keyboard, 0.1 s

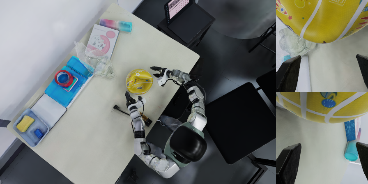R 102 1194 438, -82 46 34, -34 -87 36, 64. L -57 1194 272, -29 46 84, 36 87 -35, 64. Camera 1284, 0 97 24, 100 0 0

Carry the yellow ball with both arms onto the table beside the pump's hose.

R> a11 f3 s1 x1 L> d2 f4 w11 x1
